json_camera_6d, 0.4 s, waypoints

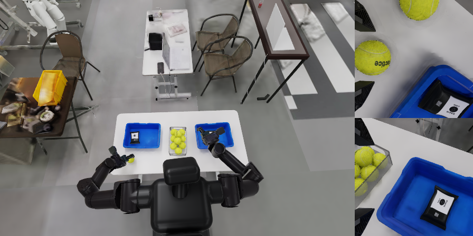R 188 143 1480, -18 3 98, 44 89 5, 100. L -409 354 1569, 15 16 98, 81 -59 -3, 82. Camera 1602, 0 -46 -89
{"right": {"position": [0.188, 0.143, 1.480], "rotation": [0.878, -0.446, 0.173, 0.444, 0.895, 0.049], "gripper": 0.100}, "left": {"position": [-0.409, 0.354, 1.569], "rotation": [-0.570, -0.792, 0.218, 0.808, -0.588, -0.026], "gripper": 0.082}}

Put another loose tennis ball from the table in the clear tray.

{"right": {"position": [0.188, 0.143, 1.480], "rotation": [0.878, -0.446, 0.173, 0.444, 0.895, 0.049], "gripper": 0.100}, "left": {"position": [-0.403, 0.356, 1.592], "rotation": [-0.572, -0.790, 0.219, 0.806, -0.591, -0.027], "gripper": 0.051}}
